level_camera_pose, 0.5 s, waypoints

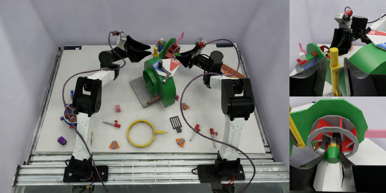R 163 800 713, -81 -5 59, 59 4 81, 22. L -2 707 672, 94 -33 10, 11 1 -99, 31. Camera 971, -2 86 51, 100 2 0
R541700428419495559559504581022 L500677418594467510511501401031

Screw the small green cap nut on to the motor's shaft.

R538700429419496559559505581000 L500677418594467510511501401032
